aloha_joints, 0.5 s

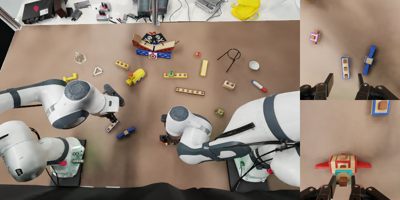R joints 41 11 37 -145 16 149 62, 43 -85 76, -26 -1 -96, 0 -100 1, 30. L joints -50 -30 -11 -163 -6 132 -11, 174 239 203, 0 1 -100, -70 -72 -1, 49. Camera 10 0 946, 31 4 -95, 1 -100 -4
[-0.867, -0.529, -0.192, -2.837, -0.110, 2.306, -0.185, 0.56, 0.721, 0.193, 0.648, -2.528, 0.276, 2.608, 1.089, 0.35]

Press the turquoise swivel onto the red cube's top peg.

[-0.867, -0.529, -0.192, -2.837, -0.110, 2.306, -0.185, 0.56, 0.723, 0.231, 0.639, -2.524, 0.253, 2.642, 1.088, 0.00]
